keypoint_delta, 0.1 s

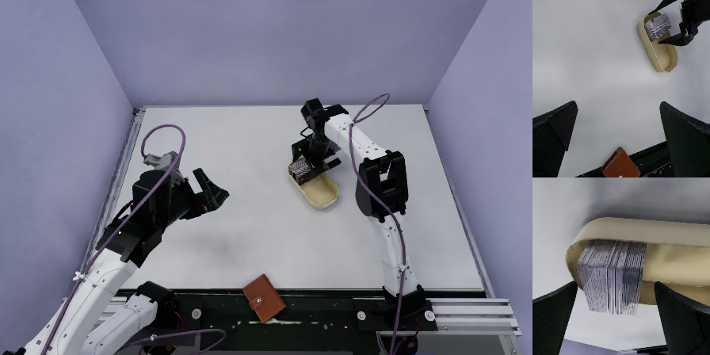R 105 837 565, -7 99 10, 52 12 -84, 81. L -157 675 372, 40 50 77, 82 -57 -5, 86. Camera 885, -2 84 53, 100 2 0

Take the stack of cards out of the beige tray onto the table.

R499500500524505465480495535 L500500500
